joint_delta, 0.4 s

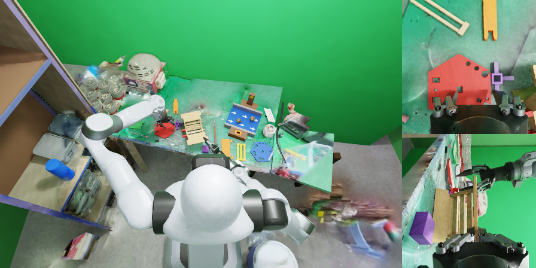R joints -67 56 -7 103 -67 -1 11, 467 -12 95, 79 61 0, 0 0 100, 6. L joints -36 -53 96 -76 -154 38 -36, 587 206 45, 16 -12 -98, 5 -99 13, 66. Camera -128 30 1247, 48 -2 -88, -2 -100 1

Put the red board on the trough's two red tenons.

R500500500500500500500494 L518489500518509496514501
